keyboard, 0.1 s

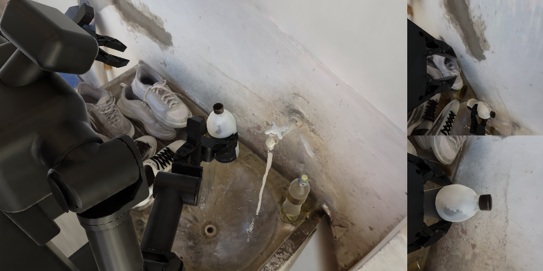R 72 991 728, 54 35 76, 84 -15 -53, 92. L -265 860 942, 75 61 26, 24 11 -96, 57. Camera 1137, 0 82 58, 100 0 0

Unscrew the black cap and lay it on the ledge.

R> a6 s2 k1 l2 x41 L> d7 r2 s7 i1 e4 j1 x2
